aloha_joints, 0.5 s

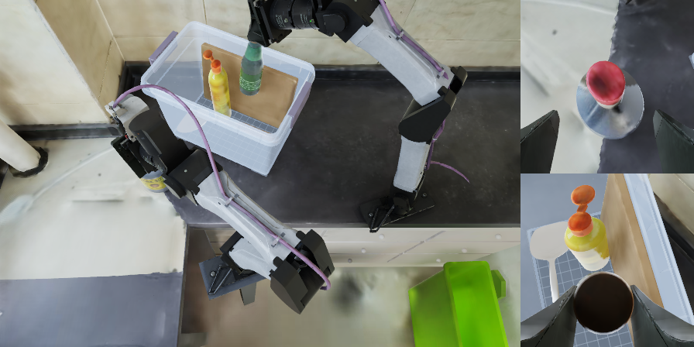R joints 37 107 129 -51 5 5, 408 56 363, 75 44 -49, 49 -87 -3, 33. L joints 28 54 51 -24 0 1, 279 375 233, 78 41 -46, 46 -89 -2, 63. Camera -168 275 895, 40 -17 -90, -35 -94 2
[0.482, 0.949, 0.892, -0.423, -0.004, 0.018, 0.72, 0.640, 1.869, 2.244, -0.892, 0.095, 0.087, 0.38]

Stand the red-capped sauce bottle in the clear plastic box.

[0.482, 1.094, 0.840, -0.277, -0.003, 0.017, 0.71, 0.664, 1.872, 1.998, -0.678, 0.067, 0.055, 0.00]
